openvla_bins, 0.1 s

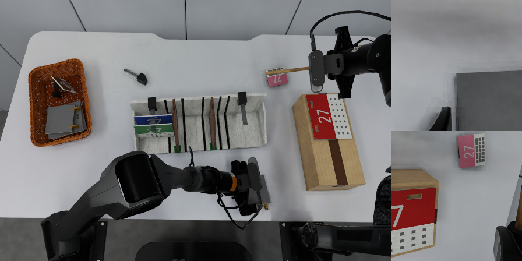R 329 -162 703, -6 -14 99, -12 -98 -14, 16. L 179 179 849, 70 22 68, 13 89 -43, 99. Camera 877, 1 -37 -93

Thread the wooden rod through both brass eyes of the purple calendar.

128 128 128 128 128 128 0 128 129 130 128 128 128 255
